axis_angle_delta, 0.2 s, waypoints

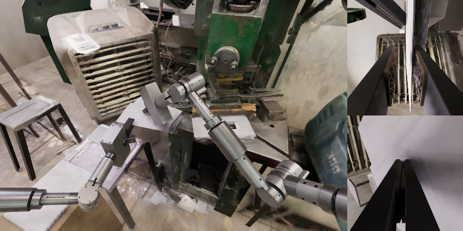R 637 115 77, 57 43 -70, -56 -42 -71, 0. L 572 173 65, 97 -24 3, 3 1 -100, 15. Base. Head 0 42. Camera 82 -2 544, 74 0 -67, -1 -100 0

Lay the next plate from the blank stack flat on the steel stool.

right position: -0.3 -0.1 0.2; rotation: -0.67 0.74 0.03 0.9
left position: 0.0 0.0 0.0; gripper: 1.4
base: 0.0 0.0 0.0
head: 0.0 -0.1
